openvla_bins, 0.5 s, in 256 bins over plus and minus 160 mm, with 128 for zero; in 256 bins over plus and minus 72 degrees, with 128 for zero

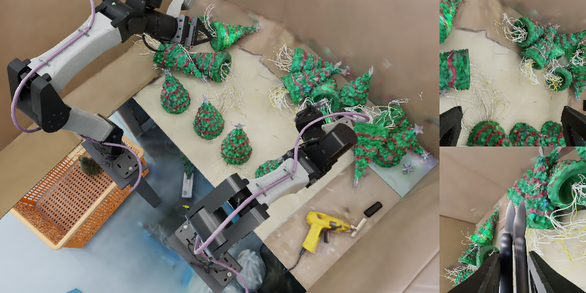R 247 -91 873, 10 -72 69, 49 64 59, 22. L -58 -296 876, 73 1 68, 66 27 -71, 78. Camera 989, 0 -36 -93

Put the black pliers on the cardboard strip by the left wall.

34 88 116 144 71 115 0 162 179 110 84 173 135 191
